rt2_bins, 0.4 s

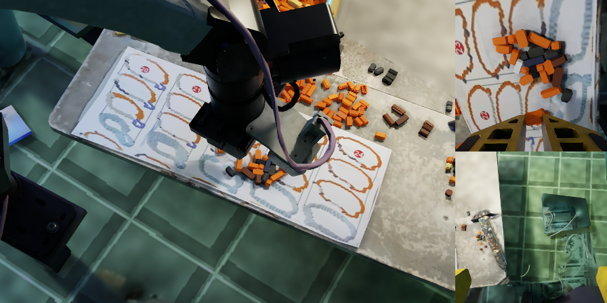R 279 -354 316, 50 1 -87, 0 -100 -1, 94. L 199 70 53, 5 -6 -100, -99 8 -6, 12. Camera -101 -71 717, 37 20 -91, 47 -88 0

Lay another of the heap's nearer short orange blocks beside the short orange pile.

0 128 128 128 128 128 128 0 156 95 132 131 132 156 239
